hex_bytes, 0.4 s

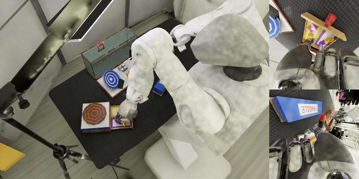R 174 947 774, -15 69 -70, 39 -61 -69, 20, tips -38 -83 196, -37 -111 197, -18 -77 99, 1 -78 93, 19 -85 82. L -72 973 420, -8 99 15, -31 12 -94, 32, tips -48 77 197, -46 118 198, -21 74 101, -1 77 95, 18 83 84. Camera 1043, 0 86 52, 100 0 0

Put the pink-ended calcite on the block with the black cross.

800800800800800800FFF80080080080080080080080080080080080080080080083459D9267A79548CEA4C800800800800800800800800800800800800800800800
